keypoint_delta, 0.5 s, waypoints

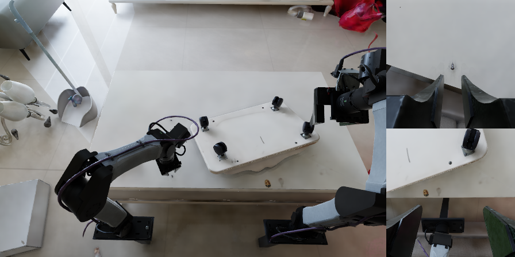R 414 546 380, 1 89 46, 100 0 -4, 87. L -97 804 320, -9 98 20, 90 0 43, 25. Camera 849, -1 84 54, 100 1 0

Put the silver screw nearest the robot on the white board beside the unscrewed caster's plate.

L502531498495502494503501498
